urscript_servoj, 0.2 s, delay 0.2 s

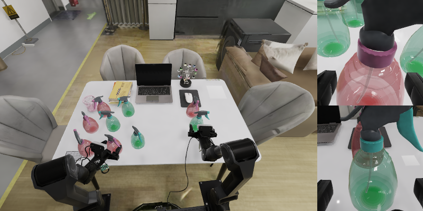R joints 9 97 -19 16 -62 0, 363 -274 101, 95 -7 -31, -7 -100 -1, 89. L joints 17 96 -8 48 -59 -14, 279 245 82, 85 -35 -38, -38 -93 2, 77. Camera -115 0 864, 66 -3 -75, -5 -100 0
servoj([0.1588, 1.7001, -0.3240, 0.2862, -1.0778, -0.0018]) # right
rq_move(2) # right
servoj([0.3008, 1.6726, -0.1388, 0.8297, -1.0381, -0.2507]) # left
rq_move(37) # left

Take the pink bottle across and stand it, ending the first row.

servoj([0.1586, 1.7037, -0.3095, 0.2867, -1.0510, -0.0035]) # right
rq_move(0) # right
servoj([0.3059, 1.6659, -0.1401, 0.8477, -1.0452, -0.2431]) # left
rq_move(120) # left
